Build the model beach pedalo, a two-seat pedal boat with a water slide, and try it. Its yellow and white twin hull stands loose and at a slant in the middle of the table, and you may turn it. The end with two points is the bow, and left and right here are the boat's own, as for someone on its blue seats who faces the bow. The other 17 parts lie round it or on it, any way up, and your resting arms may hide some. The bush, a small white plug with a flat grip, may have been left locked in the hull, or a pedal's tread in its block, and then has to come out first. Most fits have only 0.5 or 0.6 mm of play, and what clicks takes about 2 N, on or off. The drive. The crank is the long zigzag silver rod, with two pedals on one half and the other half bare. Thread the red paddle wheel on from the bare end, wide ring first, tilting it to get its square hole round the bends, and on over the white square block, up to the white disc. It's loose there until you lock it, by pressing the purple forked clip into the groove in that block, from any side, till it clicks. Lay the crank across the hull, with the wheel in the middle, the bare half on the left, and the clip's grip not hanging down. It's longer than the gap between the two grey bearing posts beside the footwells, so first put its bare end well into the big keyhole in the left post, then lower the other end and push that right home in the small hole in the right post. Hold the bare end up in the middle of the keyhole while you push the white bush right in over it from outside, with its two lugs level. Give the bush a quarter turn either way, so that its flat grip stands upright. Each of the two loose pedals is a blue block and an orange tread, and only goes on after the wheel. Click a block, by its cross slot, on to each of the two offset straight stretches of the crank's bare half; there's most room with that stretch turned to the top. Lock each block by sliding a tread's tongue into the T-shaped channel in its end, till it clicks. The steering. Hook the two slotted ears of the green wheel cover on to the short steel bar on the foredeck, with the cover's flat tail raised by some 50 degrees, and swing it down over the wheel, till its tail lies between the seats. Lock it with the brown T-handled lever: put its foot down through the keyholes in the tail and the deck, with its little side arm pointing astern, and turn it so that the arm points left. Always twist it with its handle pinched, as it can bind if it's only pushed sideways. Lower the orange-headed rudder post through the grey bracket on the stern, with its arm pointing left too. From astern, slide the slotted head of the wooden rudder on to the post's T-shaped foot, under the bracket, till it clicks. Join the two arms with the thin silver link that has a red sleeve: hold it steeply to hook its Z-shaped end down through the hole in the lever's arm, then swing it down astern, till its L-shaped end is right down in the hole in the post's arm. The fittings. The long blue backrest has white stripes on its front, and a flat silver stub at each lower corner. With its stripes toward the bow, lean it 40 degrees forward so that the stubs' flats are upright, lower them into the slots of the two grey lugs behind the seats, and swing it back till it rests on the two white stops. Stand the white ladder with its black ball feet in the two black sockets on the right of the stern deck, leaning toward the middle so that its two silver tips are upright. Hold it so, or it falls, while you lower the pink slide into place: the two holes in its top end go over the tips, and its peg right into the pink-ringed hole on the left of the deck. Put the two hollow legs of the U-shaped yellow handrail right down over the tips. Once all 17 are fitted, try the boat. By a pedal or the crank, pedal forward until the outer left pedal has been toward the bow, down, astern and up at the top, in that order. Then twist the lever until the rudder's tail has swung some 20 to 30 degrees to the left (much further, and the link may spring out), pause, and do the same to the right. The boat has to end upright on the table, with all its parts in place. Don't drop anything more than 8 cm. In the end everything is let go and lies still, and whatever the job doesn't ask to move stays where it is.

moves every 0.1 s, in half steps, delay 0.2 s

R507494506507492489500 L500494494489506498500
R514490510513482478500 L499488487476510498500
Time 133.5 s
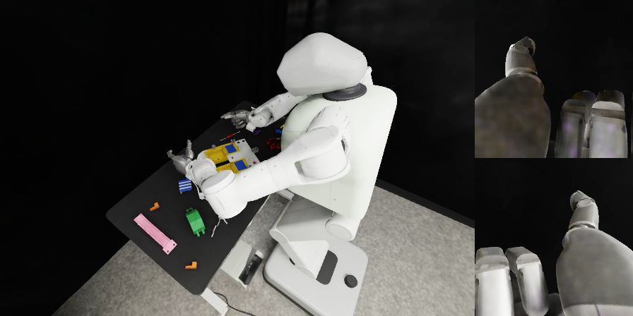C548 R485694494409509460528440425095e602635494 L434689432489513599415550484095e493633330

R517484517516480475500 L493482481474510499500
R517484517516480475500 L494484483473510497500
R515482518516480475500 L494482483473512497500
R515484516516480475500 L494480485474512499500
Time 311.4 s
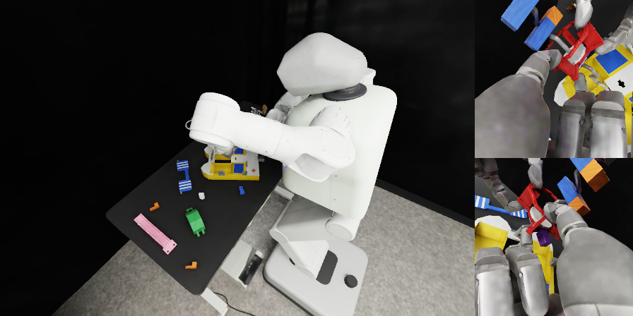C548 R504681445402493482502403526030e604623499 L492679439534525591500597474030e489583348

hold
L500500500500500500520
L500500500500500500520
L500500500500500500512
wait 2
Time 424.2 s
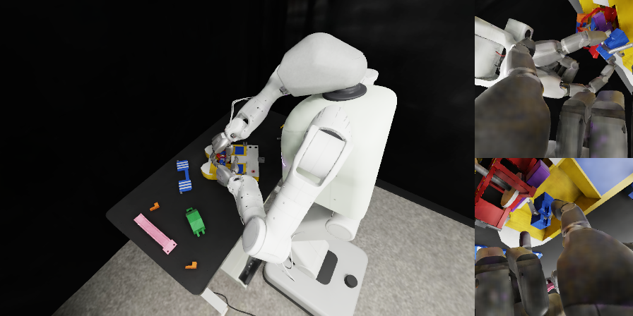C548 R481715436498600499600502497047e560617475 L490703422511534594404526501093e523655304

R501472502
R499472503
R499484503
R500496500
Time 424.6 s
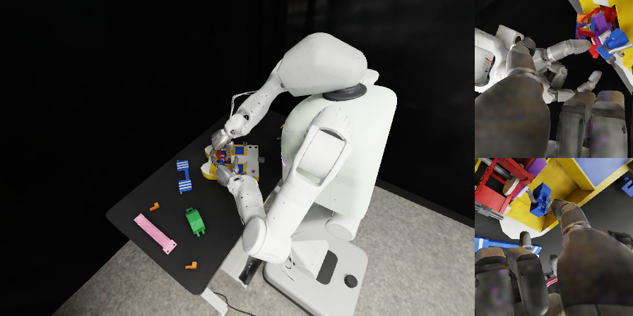C548 R481709436498600499600502497047e561614476 L490703422511534594404526501093e523655304

hold
hold
hold
L489502493493502505460
L479506489486506509460
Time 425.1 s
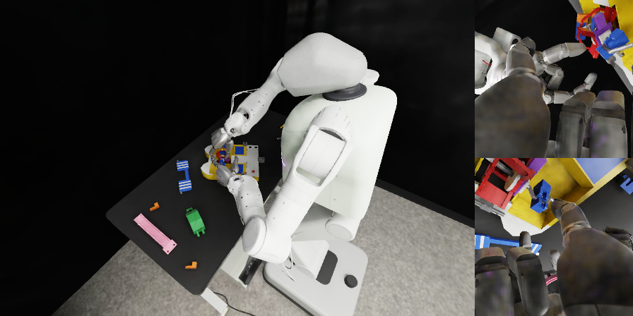C548 R481708436498600499600502497047e561613477 L490703422511534594404526501093e523655304

L474506487483506513470
L481504490486504509490
L481504490488504507495
L479506489485506510500
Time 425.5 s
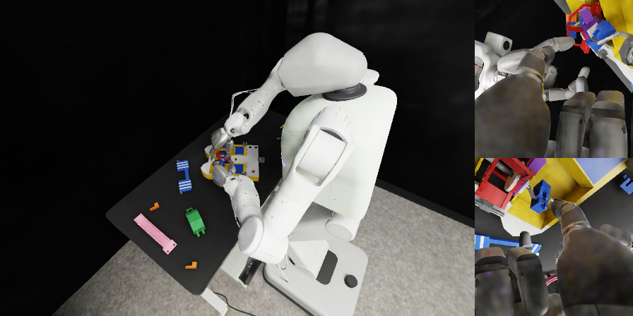C548 R481708436498600499600502497047e561613477 L485704420511544589402520503041e519652303

L474506487483508513500
L481504490486506509500
L481504490486504509500
L479506489485506510500
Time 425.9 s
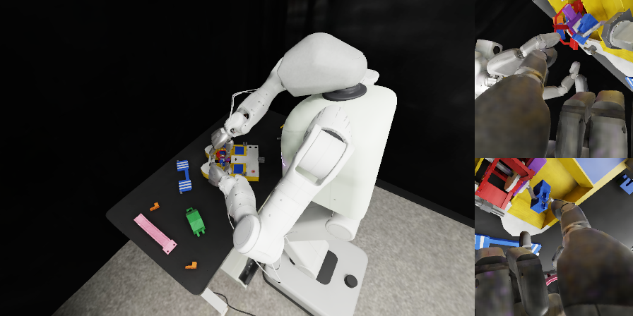C548 R481708436498600499600502497047e561613477 L481706418512554583401513505041e516649303

L474506487483506511500
L481504490486504509500
L481504490488504509500
L479506489485506510500
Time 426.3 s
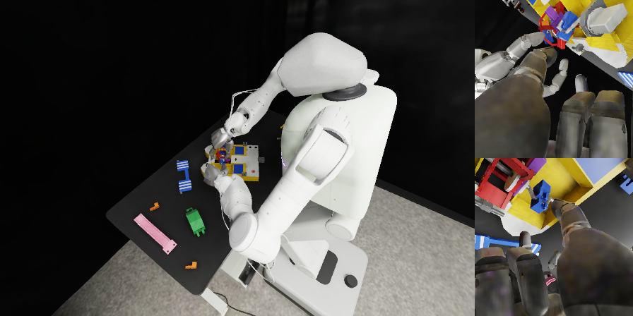C548 R481708436498600499600502497047e561613477 L477707415510564576401506508041e514646302

L474506488483506511500
L479504491488504507500
L481504490486504509500
L478506487483506511500
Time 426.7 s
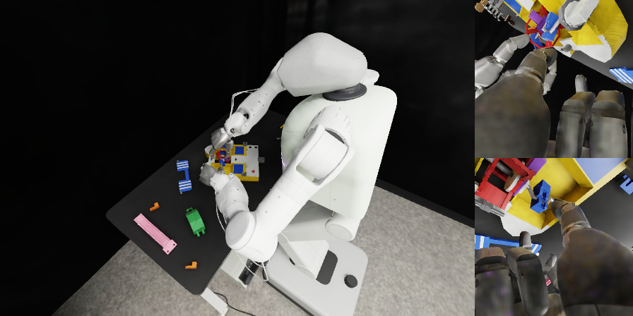C548 R481708436498600499600502497047e561613477 L472708413509572568401501512041e511644303

L474506488483506511500
L479504491488506509500
L481504490488506509500
L478506487485506510500
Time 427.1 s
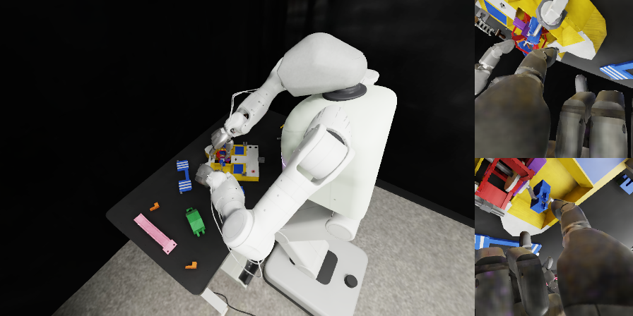C548 R481708436498600499600502497047e561613477 L468710411506580559401495516041e509642303

L476506488483506511500
L482504492486504509500
L482504492486504509500
L479506489485506510500
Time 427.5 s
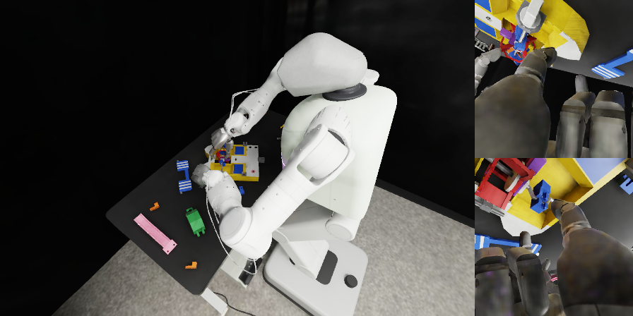C548 R481708436498600499600502497047e561613477 L464711409502586551403491521041e508641304

L474506488483506511500
L481504490488504507500
L482504492488504509500
L479506489485506510500
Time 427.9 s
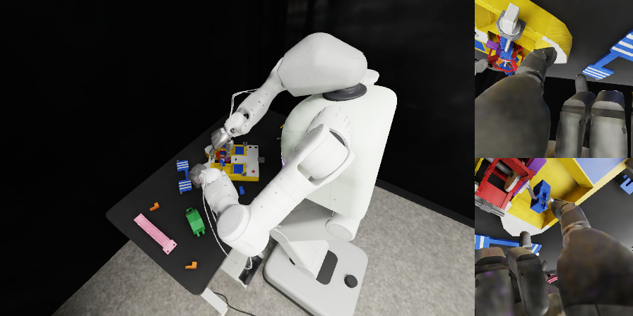C548 R481708436498600499600502497047e561613477 L460712406498591541404486526041e506640305

L476506488483508511500
L482504492488506509500
L482504492488504509500
L479506489483506511500
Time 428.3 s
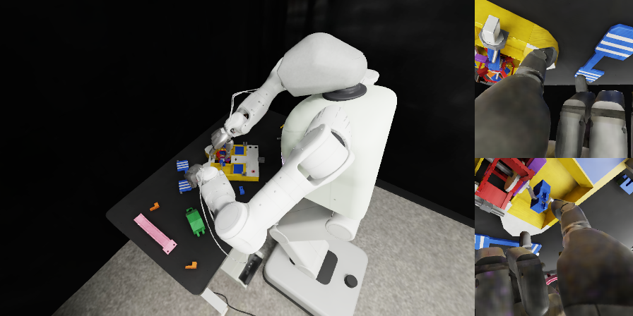C548 R481708436498600499600502497047e561613477 L455714404492595530407482532041e505639307

L476506488483506511500
L482504492488504509500
L482504492488506509500
L479506491485506510500
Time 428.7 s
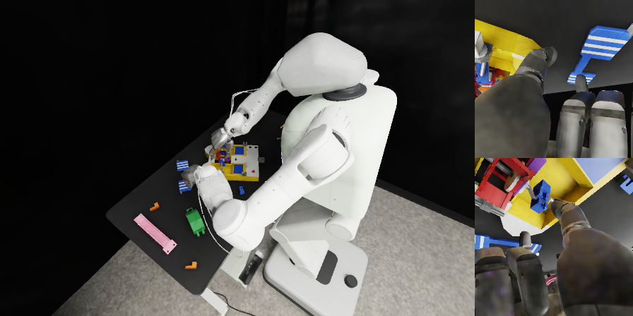C548 R481708436498600499600502497047e561613477 L451715401486597520410479538041e503639309

L477506490483506511500
L482504492488504507500
L482504492488506507500
L479506489483506511500
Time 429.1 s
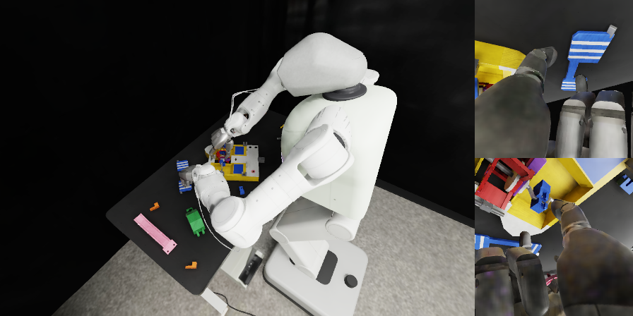C548 R481708436498600499600502497047e561613477 L446716399480598510413478544041e502638311

L477506490483506513500
L483504494488506509500
L482506492488506507500
L479506489485506510500
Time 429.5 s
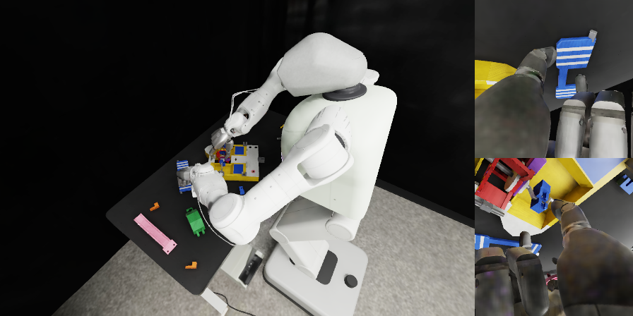C548 R481708436498600499600502497047e561613477 L443717397473596500416477549041e501638313

L477506490483506511500
L482504492486504508500
L483504494488504509500
L479506489485506510500
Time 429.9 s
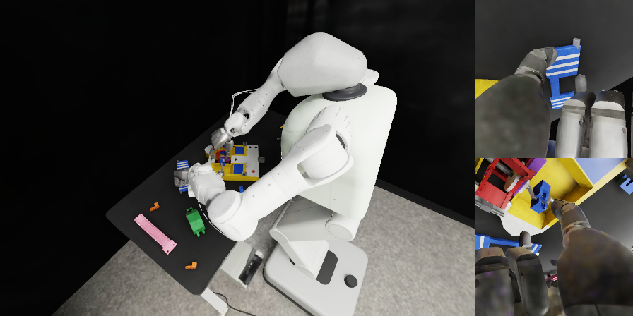C548 R481708436498600499600502497047e561613477 L438719394466594490420477556041e499638315

L476508488483508511500
L483504494488506509500
L485504493488504507500
L479506489485506510500e483482522
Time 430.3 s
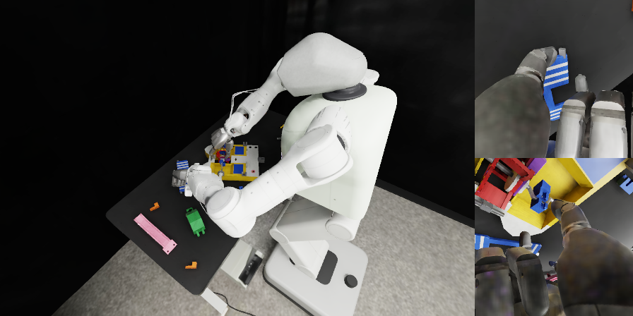C548 R481708436498600499600502497047e561613477 L433720392459589482425478562041e498637318

L477506490483506511500e480478527
L478500493486504509500
L483504494486506509500
L479506489485506510500
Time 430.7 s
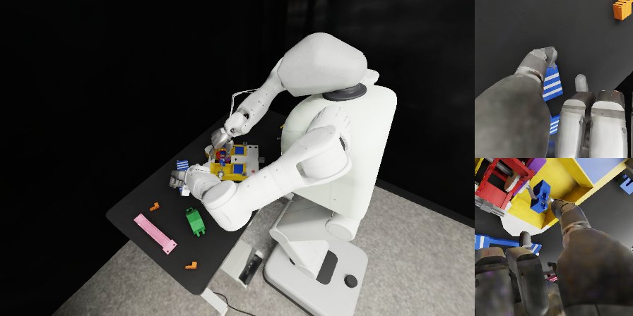C548 R481708436498600499600502497047e561613477 L429722390452584473428480567041e495635322

L477506490483506511500e485484529
L483504494488506507500e485480527
L479500495488506509500
L479506491485506510500
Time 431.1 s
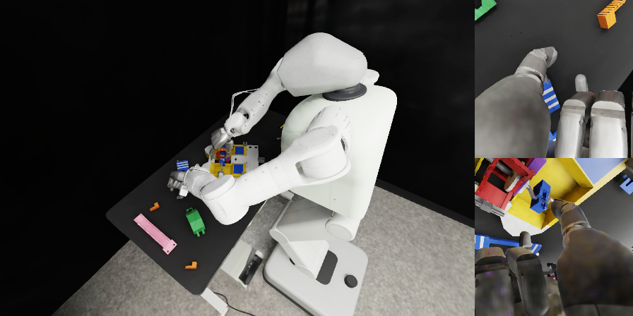C548 R481708436498600499600502497047e561613477 L426723387446577467432483572041e494634326

L479506491485506510500
L482504492488504509500e490486530
L485506493489504506500e489482532
L482500498490506508500
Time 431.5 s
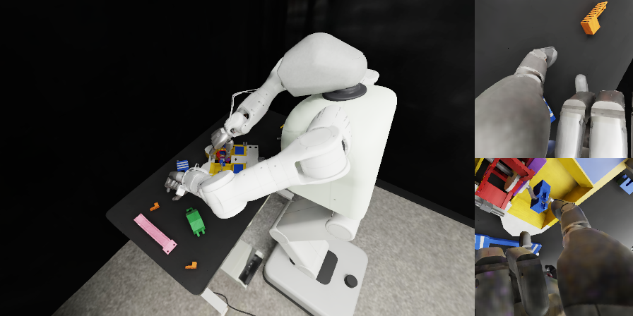C548 R481708436498600499600502497047e561613477 L421724385439569462436486576041e493633330

L486502497490504508500
L487504494489504506500
L490504495491504505500e495492526
L492504495493502505500e495488526
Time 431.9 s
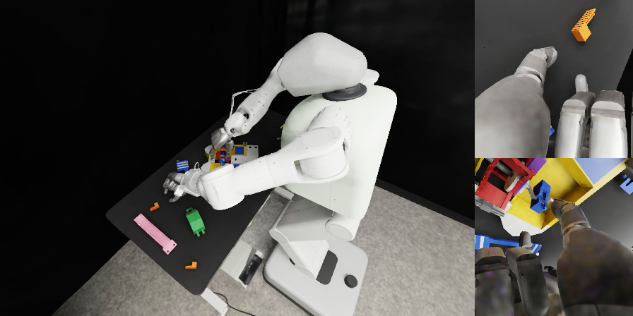C548 R481708436498600499600502497047e561613477 L417725384434562458440489579041e492632336

L490498502495502504500
L493500498494502502500
L493502498494504502500
L492502497495502504500
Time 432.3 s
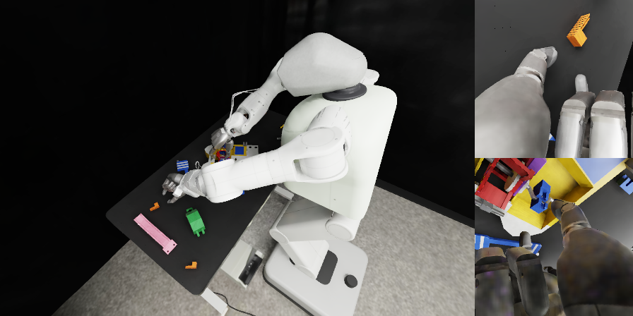C548 R481708436498600499600502497047e561613477 L416726383431558456441491580041e491631340

L495504498497502503500
L495502498496502501500e498494518
L495502498496502501500e497492520
L492498501495502504500
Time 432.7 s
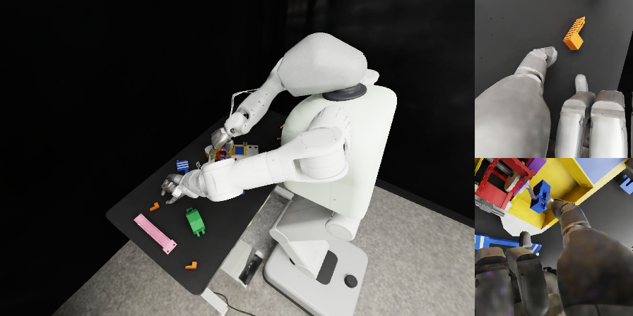C548 R481708436498600499600502497047e561613477 L415726382430555455442493581041e491632341

L496502500
L497502497497502503500
L495502498495502504500
L495502498
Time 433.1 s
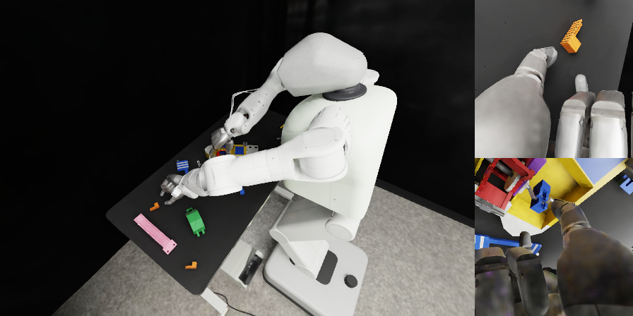C548 R481708436498600499600502497047e561613477 L413726381428552455444494582041e491632344

L495504498496502501500
L494504496494502502500
Le499498515
Le498494511
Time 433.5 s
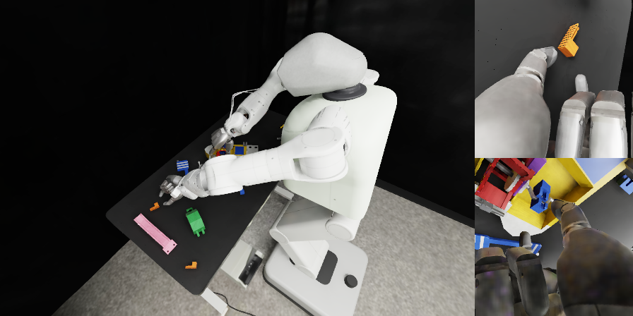C548 R481708436498600499600502497047e561613477 L412727381426549454445495583041e492632345

L497496503
L498500501
hold
hold
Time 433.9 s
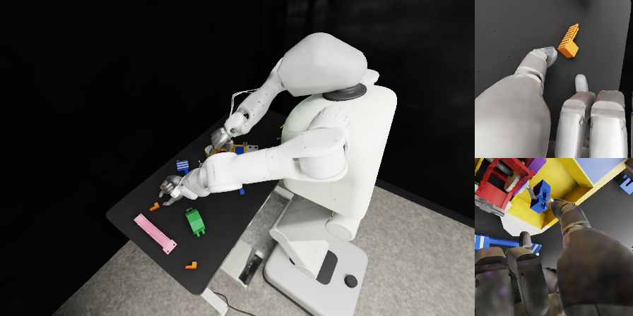C548 R481708436498600499600502497047e561613477 L412727381426549453445496583041e492632347

hold
hold
hold
hold
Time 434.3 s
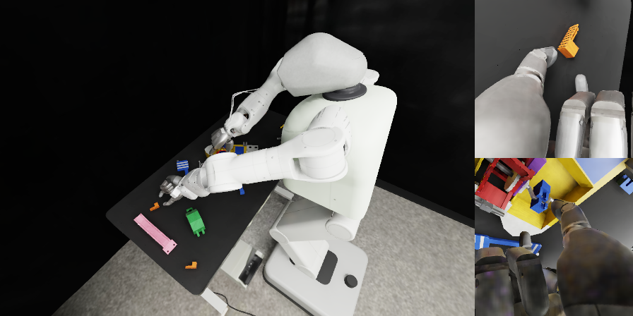C548 R481708436498600499600502497047e561613477 L412727381426549453445496583041e492633347

hold
L494502496500502500489
L488506492498502501489
L488508492
L492508495
L491506493
L492506495499500498500
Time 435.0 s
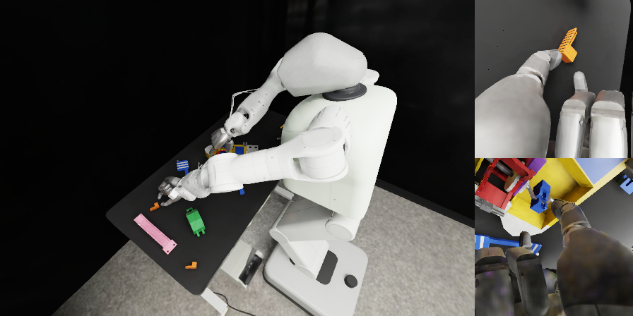C548 R481708436498600499600502497047e561613477 L409728379426548454446496584029e493634348

L492506495
L492506497
L494506496
L497504499
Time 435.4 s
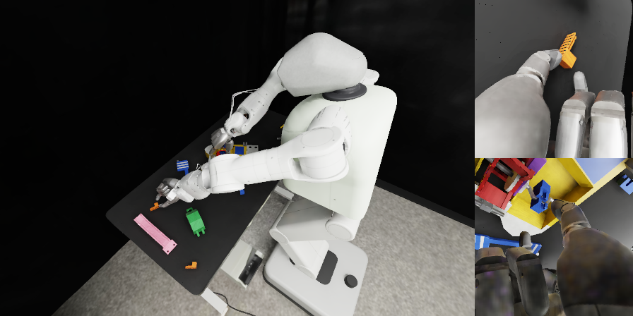C548 R481708436498600499600502497047e561613477 L407729378426549454445497584029e494636349

L497502497
L497504497
L497504497
L497504497
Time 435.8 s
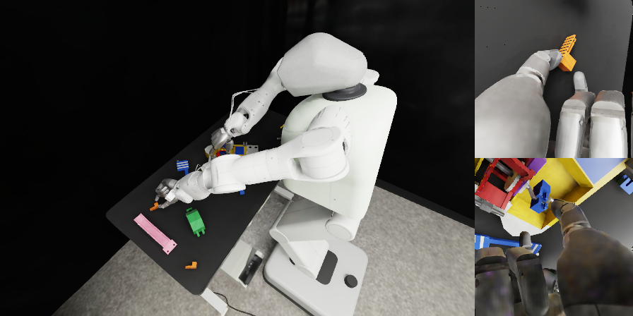C548 R481708436498600499600502497047e561613477 L406730377426549454446497584029e495637350

L497504497
L497504497
L497504497
L495504498
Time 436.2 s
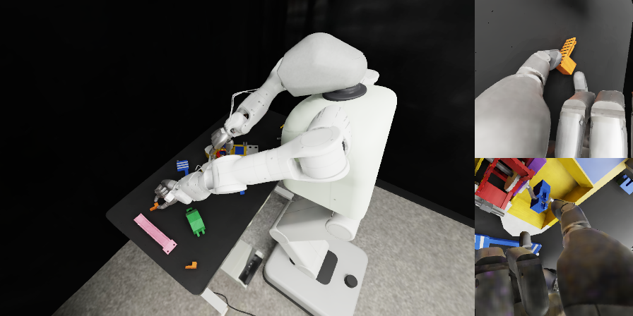C548 R481708436498600499600502497047e561613477 L405730377426549454446497584029e496639350

L495506498
L497504497
L501504497499500498493
L500504500499500498493
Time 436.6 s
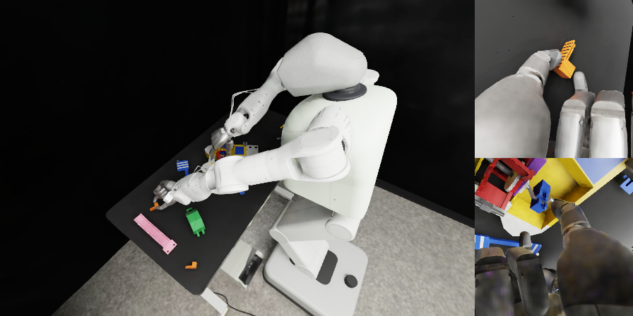C548 R481708436498600499600502497047e561613477 L404731376426549454446497584029e498641352

hold
hold
hold
hold
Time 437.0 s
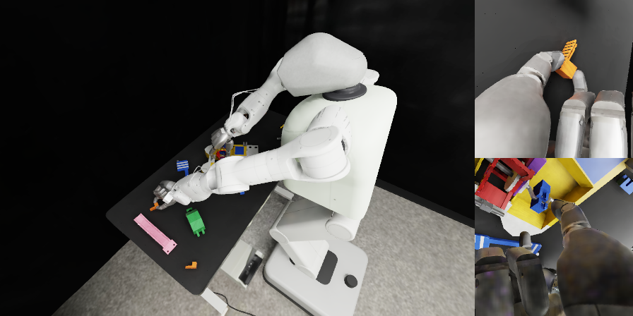C548 R481708436498600499600502497047e561613477 L404731376426549453446498584022e498642352

hold
hold
L500502500
L500504500
L503504501
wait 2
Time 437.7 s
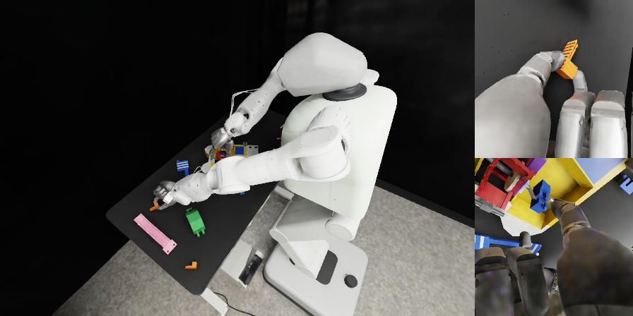C548 R481708436498600499600502497047e561613477 L404732376426549454446498584022e499643352

hold
L497500499
L499502498
L503504501
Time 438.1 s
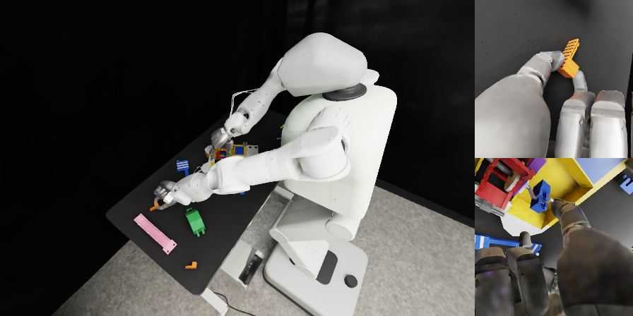C548 R481708436498600499600502497047e561613477 L404732376426549453445498584022e499643352

hold
hold
hold
L500502500500500500491
L500502500500500500491
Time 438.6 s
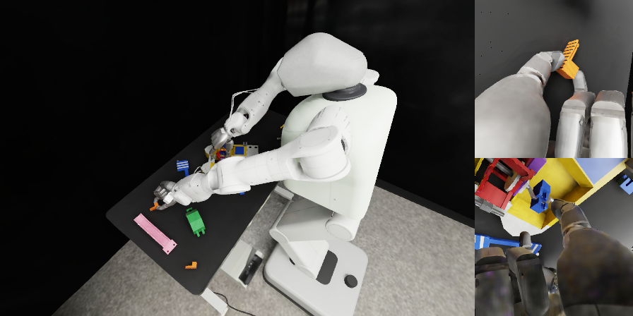C548 R481708436498600499600502497047e561613477 L404732376426549453445498584022e499643353

hold
hold
hold
L500496500
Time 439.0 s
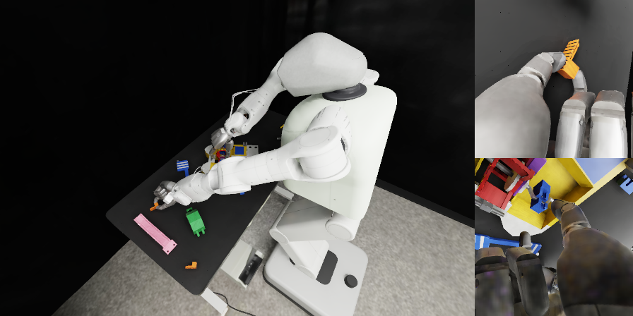C548 R481708436498600499600502497047e561613477 L404732376426549453445497584019e499643353

L500492500
L497486499498500501492
L497478497499500503492
L496472500501500502492
L495468498
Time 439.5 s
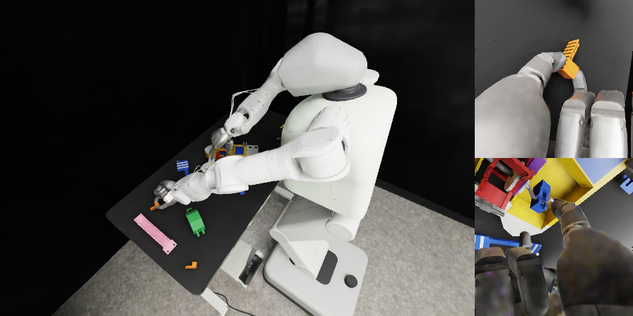C548 R481708436498600499600502497047e561613477 L405730376426549454446498584019e496639351

L495478498
L495490498
L497498499
L497498499
